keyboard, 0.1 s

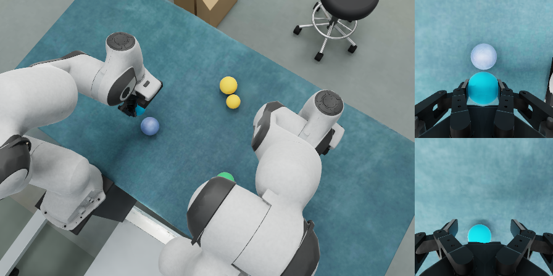R 288 1143 315, 1 100 0, -54 0 -84, 85. L -220 1142 425, -4 99 -16, -53 -15 -83, 41. Camera 1264, 0 96 27, 100 0 0

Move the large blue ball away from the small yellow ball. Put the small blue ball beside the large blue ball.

R> d10 s10 x1 L> d14 s4 x21
